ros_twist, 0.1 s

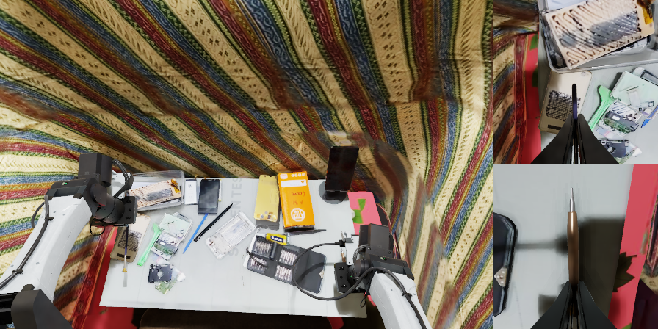R 189 -296 16, 13 -1 -99, -4 -100 0, 8. L 362 263 98, 19 -1 -98, -1 -100 1, 5. Camera 64 -49 847, 50 -1 -87, -6 -100 -3

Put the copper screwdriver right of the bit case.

right_twist: {linear: {x: 0.000, y: 0.000, z: 0.000}, angular: {x: 0.00, y: 0.00, z: 0.00}}
right_gripper: {position: 0.000}
left_twist: {linear: {x: 0.000, y: 0.000, z: 0.000}, angular: {x: 0.00, y: 0.00, z: 0.00}}
left_gripper: {position: 0.000}
